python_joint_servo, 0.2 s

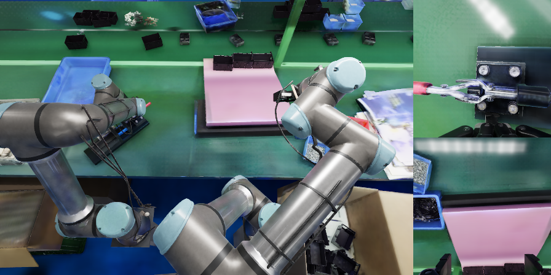R joints 45 -127 111 -95 -69 -41, 375 -333 424, 48 3 -88, -1 100 3, 87. L joints 90 -66 112 -146 -97 -50, 590 376 42, 17 -13 -98, -74 64 -21, 0. Camera -122 -46 1039, 49 1 -87, 1 -100 0
right.servo_j([0.787, -2.213, 1.943, -1.650, -1.206, -0.714])
right.gripper.move(0.087)
left.servo_j([1.567, -1.151, 1.954, -2.547, -1.701, -0.873])
left.gripper.move(0.000)

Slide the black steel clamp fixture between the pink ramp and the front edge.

left.servo_j([1.566, -1.153, 1.956, -2.548, -1.702, -0.875])
